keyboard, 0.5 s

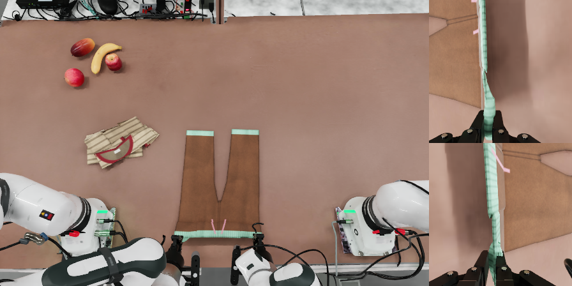R 129 977 8, 3 84 54, 5 -54 84, 12. L -142 960 1, 4 85 52, -6 52 -85, 12. Camera 1036, -2 93 36, 100 2 0

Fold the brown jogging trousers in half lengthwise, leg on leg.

R> x12 L> w1 x12
